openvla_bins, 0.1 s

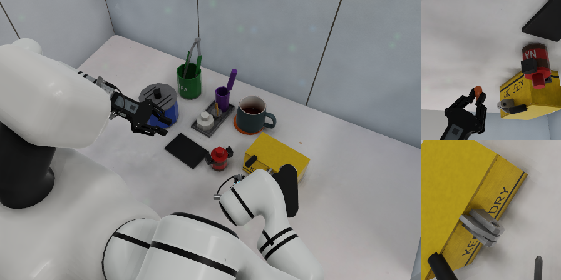R 70 135 853, 5 13 99, -2 99 -13, 16. L -109 -33 810, 88 43 19, 27 -78 56, 27. Camera 835, 0 -59 -81

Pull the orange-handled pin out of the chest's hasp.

132 131 127 118 121 126 0 128 128 128 128 128 128 107
